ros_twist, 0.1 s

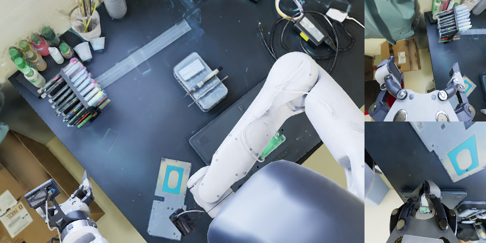R 204 -23 50, -1 0 -100, 100 -3 -1, 3. L 457 241 217, 80 -12 -59, -14 -99 1, 121. Camera 221 56 1264, 15 -14 -98, -67 -74 0

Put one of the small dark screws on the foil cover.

right_twist: {linear: {x: -0.007, y: 0.006, z: -0.013}, angular: {x: 0.00, y: 0.00, z: 0.00}}
right_gripper: {position: 0.000}
left_twist: {linear: {x: 0.000, y: 0.000, z: 0.000}, angular: {x: 0.00, y: 0.00, z: 0.00}}
left_gripper: {position: 0.121}
